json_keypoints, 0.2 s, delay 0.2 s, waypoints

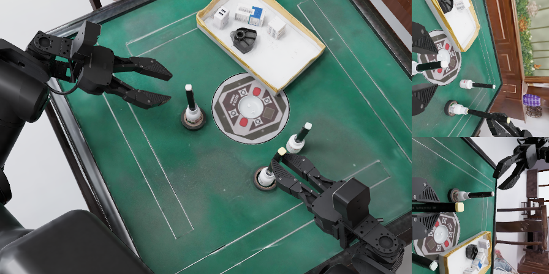R 423 -50 178, 15 87 -48, 99 -17 0, 16. L 388 234 181, 57 -68 -47, -77 -64 0, 46. Camera 166 -80 968, 24 21 -95, 67 -74 0
{"right": {"points": [405.9, -154.3, 235.0, 405.9, -47.3, 177.8, 441.0, -53.3, 177.7]}, "left": {"points": [320.3, 315.5, 237.0, 363.1, 213.1, 180.8, 413.5, 255.4, 180.5]}}

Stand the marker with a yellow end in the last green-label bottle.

{"right": {"points": [405.8, -154.7, 206.2, 413.6, -49.1, 148.9, 433.3, -52.4, 148.8]}, "left": {"points": [320.5, 315.8, 237.3, 363.1, 213.4, 181.0, 413.4, 255.6, 180.7]}}
